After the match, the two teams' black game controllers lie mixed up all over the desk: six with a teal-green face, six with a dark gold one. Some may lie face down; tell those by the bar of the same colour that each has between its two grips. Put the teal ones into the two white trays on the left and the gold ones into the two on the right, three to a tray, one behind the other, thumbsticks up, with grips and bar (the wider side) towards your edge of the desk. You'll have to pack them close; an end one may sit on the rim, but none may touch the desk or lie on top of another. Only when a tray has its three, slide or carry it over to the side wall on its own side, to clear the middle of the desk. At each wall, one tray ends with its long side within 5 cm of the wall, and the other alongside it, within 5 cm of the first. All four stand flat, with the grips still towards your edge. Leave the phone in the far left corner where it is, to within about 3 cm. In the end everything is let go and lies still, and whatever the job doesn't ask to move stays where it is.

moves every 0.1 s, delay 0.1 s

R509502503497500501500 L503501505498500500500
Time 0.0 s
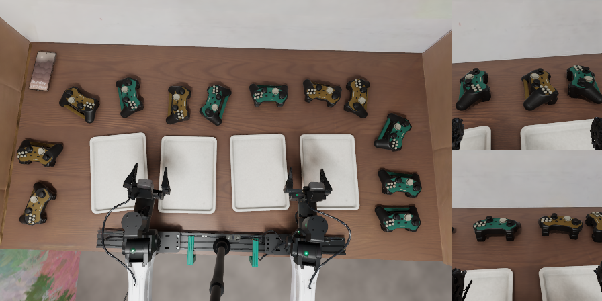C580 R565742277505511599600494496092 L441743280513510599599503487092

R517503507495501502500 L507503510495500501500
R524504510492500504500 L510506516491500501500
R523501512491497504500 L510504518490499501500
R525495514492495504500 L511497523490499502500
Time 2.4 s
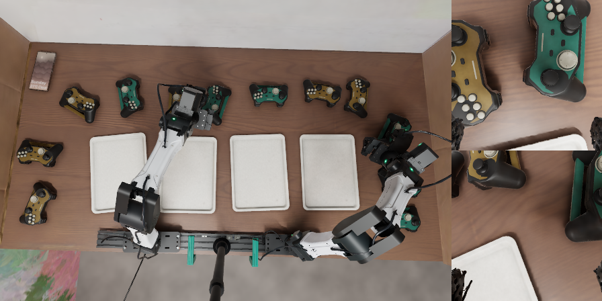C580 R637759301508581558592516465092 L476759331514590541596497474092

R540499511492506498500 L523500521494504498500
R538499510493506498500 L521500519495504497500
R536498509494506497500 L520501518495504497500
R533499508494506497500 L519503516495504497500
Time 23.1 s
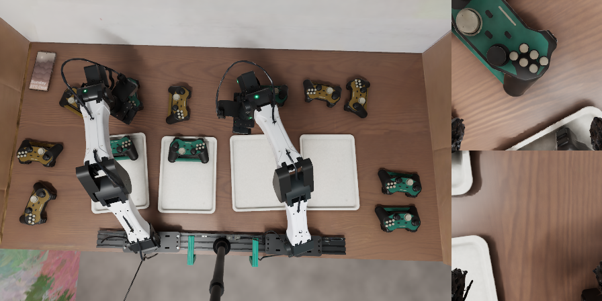C580 R513767328471595508505494600091 L410763336501598519589508455091

R539480524511498496500 L500491523507471503500
R538483524510499496500 L500489523507471503500
R537486522508499496500 L500490523508471502500
R535488522508499496500 L500490522508472502500
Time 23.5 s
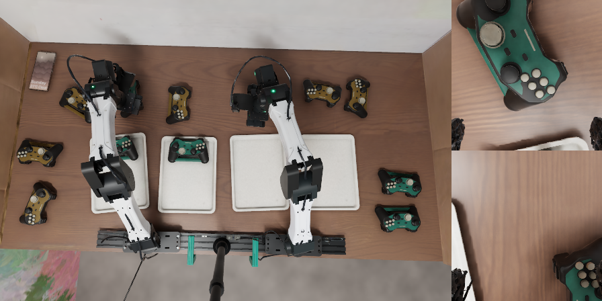C580 R525763335473595516505485599091 L411763341495597523598510481091

R533494520506498496500 L500491520508472501500
R531500517504498496500 L499491519508472501500
R529503515503499496500 L499495516507475501500
R527502514504499496500 L498498513507479501500
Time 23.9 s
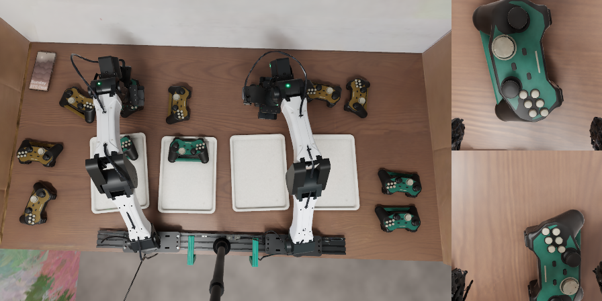C580 R534761341475595521505480598091 L412763345491596526599508507091

R524500512504499496500 L497500510505485502500
R523499512503499496500 L497502506503491502500
R521500512503499496500 L498506502501495503500
R520501511503500497500 L499509501500497503500
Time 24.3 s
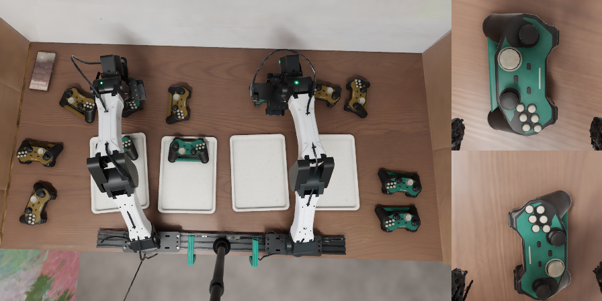C580 R540760345477594524504476597091 L412764348489595530598505519091

R519504508502500497500 L499506499499498504500
R518504508502500497500 L499502501499499504500
R515507508502500497500 L499500501500500504500
R512508507502500497500 L499500501500500504500
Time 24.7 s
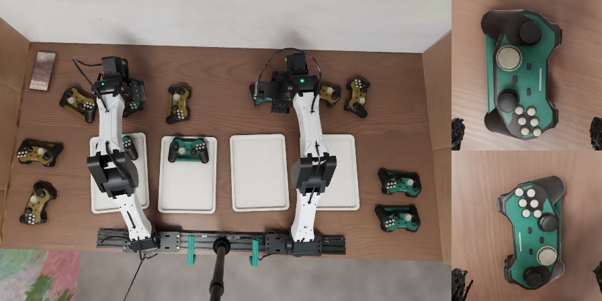C580 R544761346478594525503475597091 L412766348489595529598505521091

R509507505 L499499501500500504500
R508508503 L499498501500500504500
R508511501 L499498501500500503500
R508512500 L498498501
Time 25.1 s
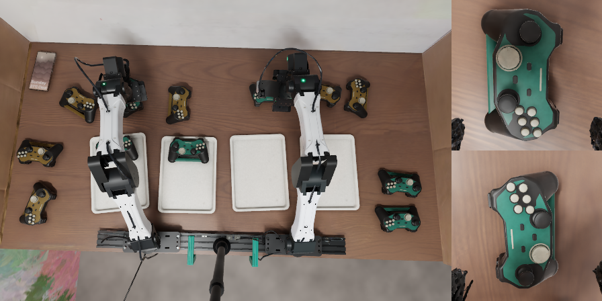C580 R545761349478594528503472596091 L412766348487595529598507520091

R508515498 L498498501
R508518497498501498500 L499498501
R507517496497501498500 L499498501
R507514495497501498500 L500498502
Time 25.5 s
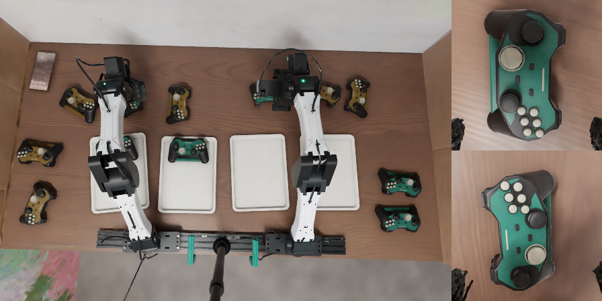C580 R545764349478593528503471596091 L412766348486595529597508521091

R507510496498501498500 L500499502
R507510496498501498500 L500499502
R507509496 L500499502
R507508496 L500499502
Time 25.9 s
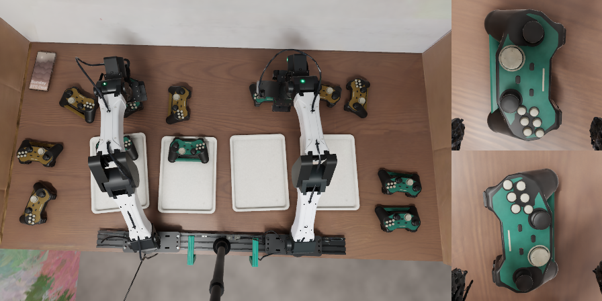C580 R546765349479594528503472596091 L412766348486595529597508521091

R506505497 L500498501
R504502499
R502499500
R500498500
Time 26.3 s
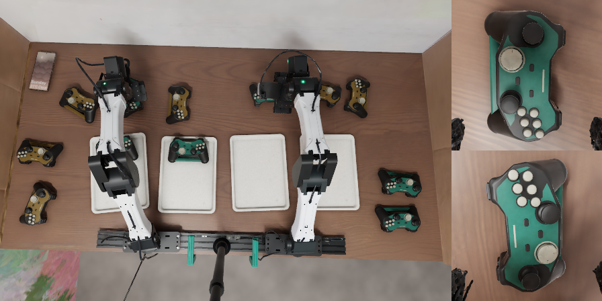C580 R547767348480594526503474596091 L412766348486595529597508521091

R500497500
R500497500
R500497500
R500497500
R500497500
R500496501
R500496500
R500496501
R499496501
R499496501
R499496501
R499496501
R499497501
R499497501
R499497501
R498503503 L498506503
R496509505 L497512505
R494517507 L496520508
R493524507 L495528508
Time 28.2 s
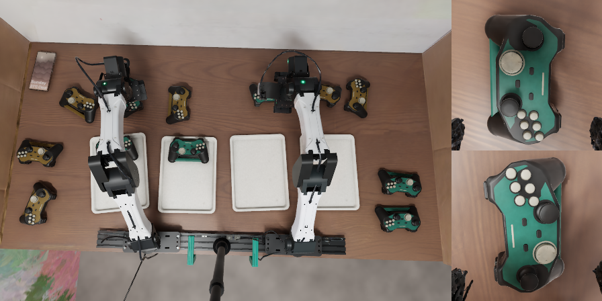C580 R547767350480594529503471596091 L411766350486594531597508521091

R493532505 L494531506
R494539503495500500500 L495530505
R493544501494500500500 L495526505
R492542501495500500500 L495524504
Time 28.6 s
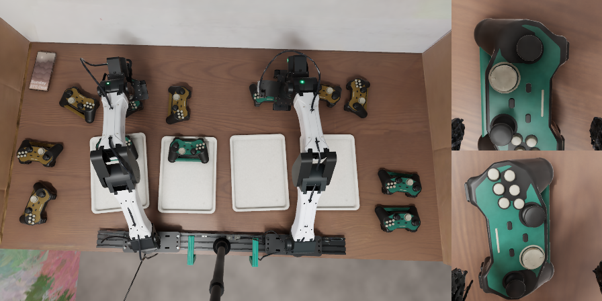C580 R547770352480593530503470595091 L411774352486594530597508521091

R492533500496500500500 L495519502
R492532497495500500500 L494517502
R493535496494501500500 L494515502
R493536495493501500500 L494515502
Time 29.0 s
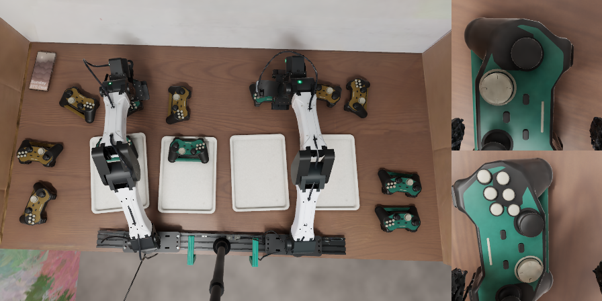C580 R546772354480592532502467595091 L411777353486594530598508521091

R493538495493501500500 L494516502499501501487
R493536496494501500500 L493516502499501501487
R494532496494501500500 L494514501499501500493
R494531495494501500500 L494514500
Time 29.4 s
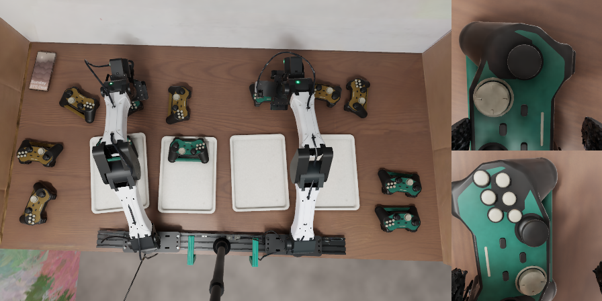C580 R546775355480593532502468595091 L411779354486594530598508520079

R494532495494501500500 L494514500
R494530495494501500500 L494513500
R495528495494501500500 L494512499
R495527495495501500500 L494511498
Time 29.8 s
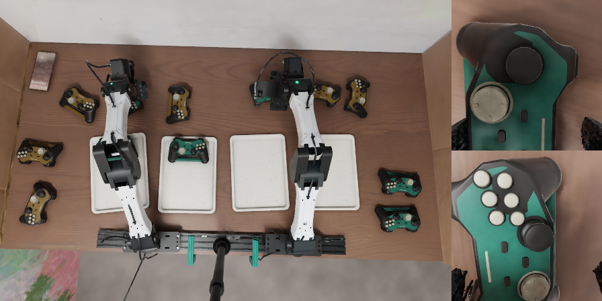C580 R545776354480593531502469595091 L411780354486594531598508520079

R495525496495501500500 L494510499
R495525495495501500500 L494510499
R495525495495501500500 L495509498
R496522495495501500500 L498504499
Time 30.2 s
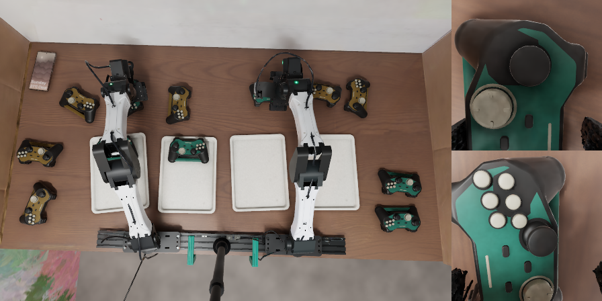C580 R545779354480593529502471596091 L409783354486594529598509520079

R497514496497501500500
R500506498
R501502499
hold
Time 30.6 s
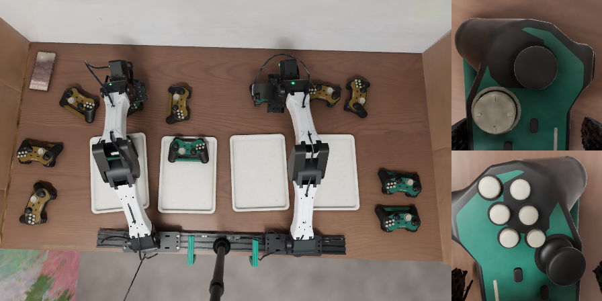C580 R544783353480594527503473596091 L409783354486594530598508520079

hold
hold
hold
hold
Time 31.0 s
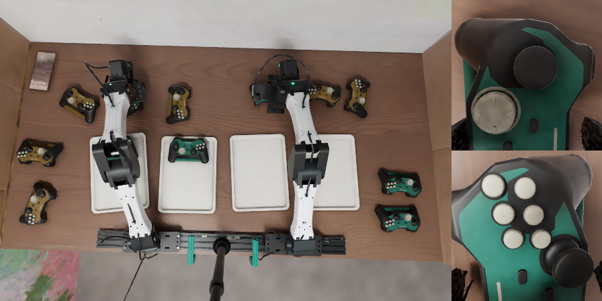C580 R544783353480594527503473596091 L409783354486595529598508520079

R500498501
R500498501
R500498501
R500498501
R500498501
R500498501
R500498501
R500498501
R500498501
R500498501
R500498501
R500498501
R500498501500500500460 L500499501500500500460
R500498501500500500460 L500500501500500501460
R500498501500500500460 L500499501500500500460
R500498502501500500460 L500499500500500500460
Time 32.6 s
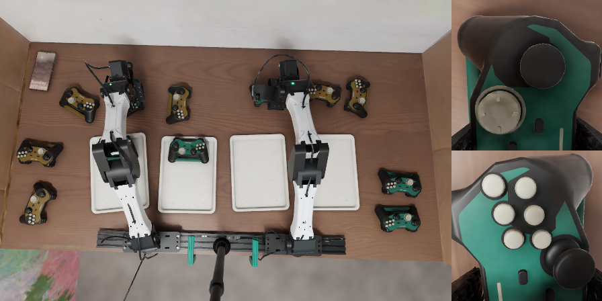C580 R544783353480594526503474596065 L409783354486595529598508520063

R500498502501500500460 L499499501500499500460
R500498502501500500460
R500489499 L500489498
R500479496 L501478495
R501467492 L501464493
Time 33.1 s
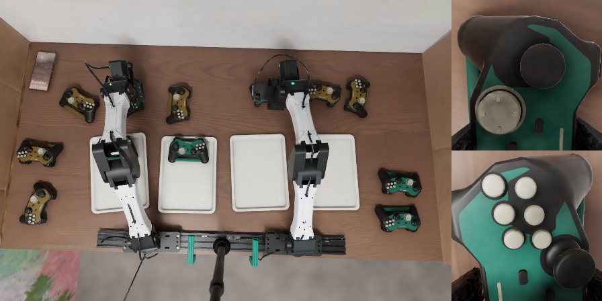C580 R544783352480595526503474597065 L409783353486595528598508520063

R501454490 L502451492
R501442491504500500490 L501440496505500501490
R501434494507500501490 L500430501508500502490
R499432493508500501490 L499427498510496501490
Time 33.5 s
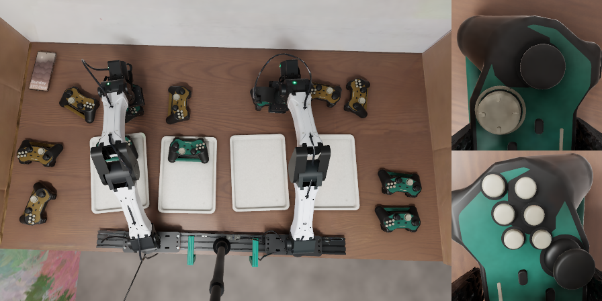C580 R545776347481596520503480598065 L410776346487597520598509519063

R496435489508499501490 L498430492510492501490
R490448481507499501490 L497446480507485499490
R484461474505498501490 L495463469504479498490
R480478468503498501490 L493479460501474498490
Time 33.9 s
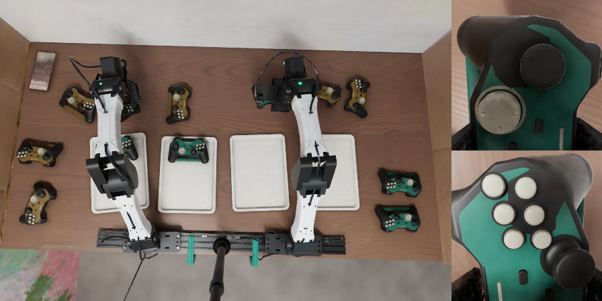C580 R543762342481595525502475597065 L411762341487596524596506529063

R479490468 L489487456500471498490
R484500473 L486486455501470500490
R489505478501500501490 L485484456502469501490
R494508485 L485482458503469503490
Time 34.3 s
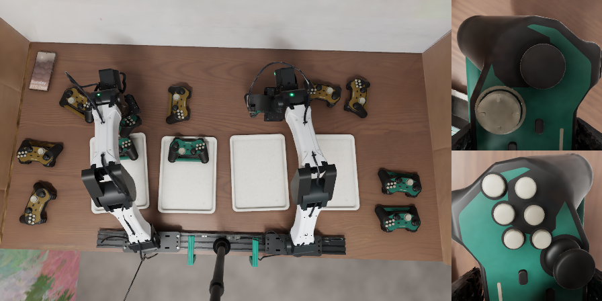C580 R536764335480595525500474597065 L410763326485598514585505553063

R497510489 L485483459503469503490
R498508492 L485485458503469504490
R498507494 L484487456502469504490
R498506494 L485488455502469505490
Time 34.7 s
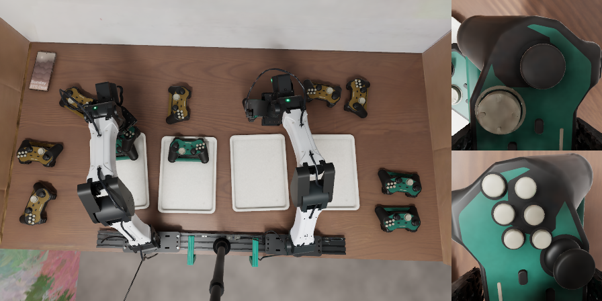C580 R536770334480595525500474597065 L408761314482598509569506572063

R498507494 L485488455502469505490
R499508493 L486489454501469506490
R499509493 L486490454501469507490
R499509493 L486491453501469507490
